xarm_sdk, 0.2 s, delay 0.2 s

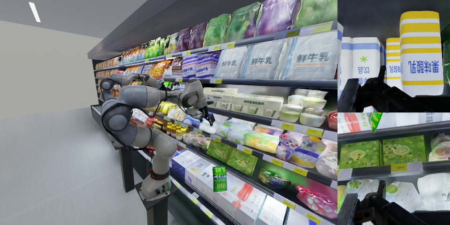R 351 -428 671, 47 -2 -88, 3 100 -1, 88. L 520 262 827, 89 7 -45, -8 100 0, 88. Camera -353 -946 993, 56 78 -27, 81 -58 0
right.set_servo_cartesian([351.0, -427.5, 671.1, -179.5, 27.9, 178.6])
right.set_gripper_position(849)
left.set_servo_cartesian([519.7, 261.8, 826.9, -179.7, 63.0, -175.5])
left.set_gripper_position(849)

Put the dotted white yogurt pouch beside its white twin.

right.set_gripper_position(850)
left.set_servo_cartesian([468.2, 283.9, 833.4, -179.4, 63.5, -174.3])
left.set_gripper_position(846)
